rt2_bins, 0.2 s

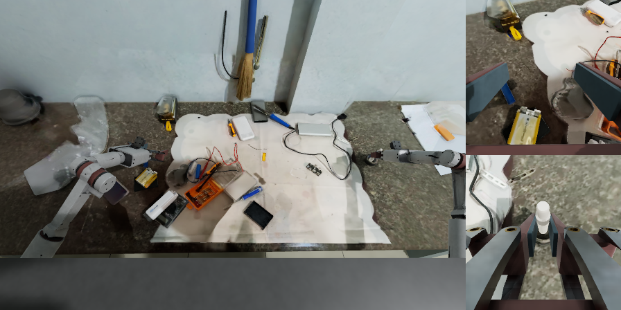R 619 -589 50, 58 -4 -82, -7 -100 0, 14. L 592 282 132, 66 -24 -71, -34 -94 0, 78. Base. Head 0 56. Camera 116 1 806, 55 0 -83, 0 -100 0

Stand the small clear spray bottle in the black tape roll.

0 128 128 128 128 128 128 221 128 128 128 128 128 128 2 128 128 128 128 128
